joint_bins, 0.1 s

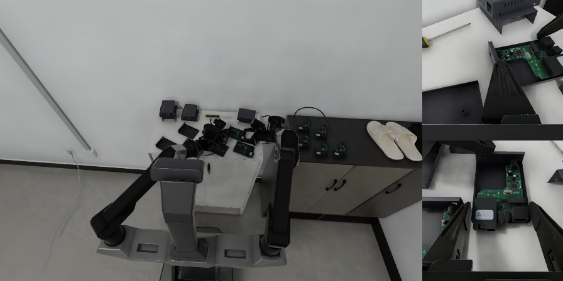R joints -5 141 -96 8 61 -53, 513 -227 22, 34 85 -41, 93 -37 0, 69. L joints -44 161 -127 -18 7 0, 528 -138 34, 77 -56 -31, -59 -81 0, 0. Camera -218 -93 934, 60 3 -80, 6 -100 0

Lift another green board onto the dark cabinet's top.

128 128 127 129 129 128 160 128 128 128 128 128 128 0
